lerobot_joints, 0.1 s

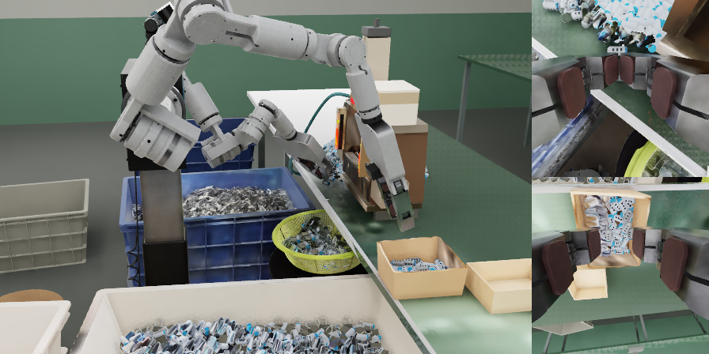R joints 57 63 -62 -83 -41 -57 22, 597 -516 178, 35 8 -93, 0 100 9, 52. L joints -121 -114 161 -85 27 131 -92, 586 215 29, 54 45 -71, 63 -78 -2, 17. Camera 84 -1769 769, 13 93 -34, 99 -14 0
{"right_j1.pos": 56.6, "right_j2.pos": 63.3, "right_j3.pos": -61.7, "right_j4.pos": -83.2, "right_j5.pos": -41.0, "right_j6.pos": -56.7, "right_j7.pos": 22.0, "right_grip.pos": 52, "left_j1.pos": -121.2, "left_j2.pos": -114.4, "left_j3.pos": 160.9, "left_j4.pos": -85.5, "left_j5.pos": 27.2, "left_j6.pos": 130.6, "left_j7.pos": -92.5, "left_grip.pos": 17}

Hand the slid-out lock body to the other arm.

{"right_j1.pos": 56.6, "right_j2.pos": 63.3, "right_j3.pos": -61.7, "right_j4.pos": -83.2, "right_j5.pos": -41.0, "right_j6.pos": -56.7, "right_j7.pos": 22.0, "right_grip.pos": 52, "left_j1.pos": -122.4, "left_j2.pos": -115.1, "left_j3.pos": 160.5, "left_j4.pos": -85.7, "left_j5.pos": 26.9, "left_j6.pos": 131.6, "left_j7.pos": -91.6, "left_grip.pos": 36}
